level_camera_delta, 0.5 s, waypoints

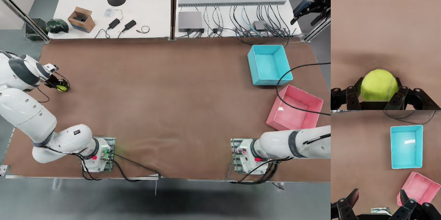R 620 507 592, -1 100 0, 100 1 -9, 85. L -852 1013 550, 0 100 0, 98 0 17, 67. Camera 1035, -2 94 33, 100 2 0

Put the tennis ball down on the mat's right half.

L534454496501500500460
